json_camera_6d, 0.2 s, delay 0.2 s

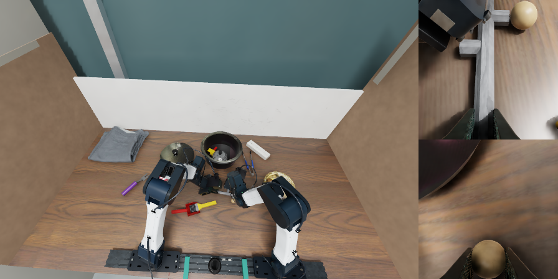R 128 227 962, -5 -13 99, 92 37 10, 23. L 38 278 917, 71 56 42, -19 73 -65, 14. Camera 882, 2 -67 -74
{"right": {"position": [0.128, 0.227, 0.962], "rotation": [0.378, -0.920, -0.104, 0.924, 0.369, 0.098], "gripper": 0.023}, "left": {"position": [0.038, 0.278, 0.917], "rotation": [0.677, -0.385, -0.627, -0.190, 0.732, -0.655], "gripper": 0.014}}

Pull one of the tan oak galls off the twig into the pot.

{"right": {"position": [0.142, 0.165, 0.879], "rotation": [0.379, -0.915, -0.136, 0.924, 0.366, 0.111], "gripper": 0.009}, "left": {"position": [0.034, 0.287, 0.922], "rotation": [0.701, -0.374, -0.607, -0.189, 0.723, -0.664], "gripper": 0.000}}
